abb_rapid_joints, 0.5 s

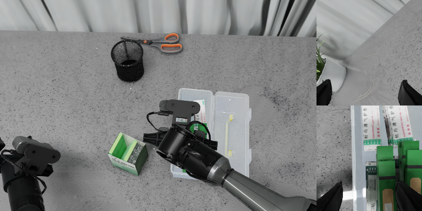R joints 50 104 -88 -22 67 62, 307 -21 68, 42 -6 -90, -9 -100 3, 57. L joints -40 46 -33 77 66 -38, 253 349 188, 87 44 -23, 8 -57 -82, 74. Camera 3 5 859, 45 4 -89, 4 -100 -2
T_ROB_R: MoveAbsJ [49.7,104.1,-88.4,-22.1,67.0,61.5], vmax, fine, tool0;
T_ROB_R: g_MoveTo 57.1;
T_ROB_L: MoveAbsJ [-40.2,45.9,-32.9,76.9,66.5,-38.0], vmax, fine, tool0;
T_ROB_L: g_MoveTo 73.6;

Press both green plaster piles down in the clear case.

T_ROB_R: MoveAbsJ [47.5,106.0,-88.4,-18.0,66.8,58.6], vmax, fine, tool0;
T_ROB_R: g_MoveTo 56.4;
T_ROB_L: g_MoveTo 74.0;
